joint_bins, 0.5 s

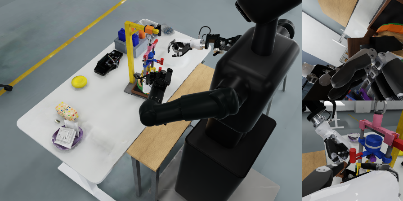R joints 23 -28 43 108 -79 -21 -27, 420 -68 265, 23 95 -22, 97 -24 2, 30, tips -15 119 192, -16 175 200, -26 128 150, -48 134 143, -69 139 137. L joints -59 25 -12 -91 35 24 44, 414 38 159, 11 -94 -33, 82 27 -50, 18, tips 57 138 190, 60 179 201, 60 135 146, 80 139 136, 101 145 128. Camera -145 775 1143, 40 -48 -78, -77 -64 0

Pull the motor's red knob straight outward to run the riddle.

128 128 128 128 128 128 128 91 128 128 128 128 128 128 128 128 128 128 128 128 128 128 128 93 121 150 157 76 109 128 0 128 128 128 128 128 128 128 128 128 128 128 128 128 128 128
